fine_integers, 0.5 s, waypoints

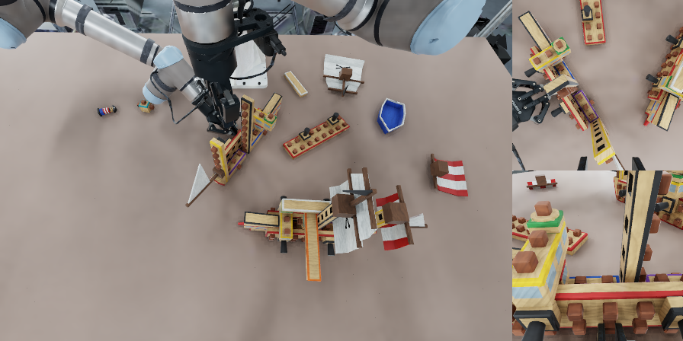R 349 -4 22, 46 64 -62, 81 -59 -1, 13. L 491 -24 309, 8 5 -100, 92 38 9, 48. Camera 803 7 704, -42 7 -91, 6 100 5
34902,-381,2217,-22466,-11344,-10765,1333,49096,-2359,30927,17267,25786,1276,4795

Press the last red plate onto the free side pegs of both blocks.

34902,-431,2180,-22442,-11388,-10862,0,45156,4514,31230,25872,17323,3264,4766
